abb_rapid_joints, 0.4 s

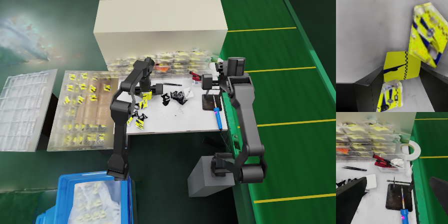R joints 0 69 72 -45 0 -1, 344 -229 265, 75 1 -66, 2 -100 0, 86. L joints -16 131 106 -67 0 -15, 415 115 13, -4 1 -100, -1 -100 -1, 44. Camera -170 20 955, 46 -2 -89, -4 -100 0
T_ROB_R: MoveAbsJ [0.2,68.5,72.3,-45.2,-0.4,-0.8], vmax, fine, tool0;
T_ROB_R: g_MoveTo 85.7;
T_ROB_L: MoveAbsJ [-15.6,130.9,105.9,-67.2,-0.1,-14.6], vmax, fine, tool0;
T_ROB_L: g_MoveTo 44.4;

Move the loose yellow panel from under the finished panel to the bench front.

T_ROB_R: g_MoveTo 86.0;
T_ROB_L: MoveAbsJ [-13.8,131.3,112.4,-73.4,-0.1,-12.6], vmax, fine, tool0;
T_ROB_L: g_MoveTo 0.6;
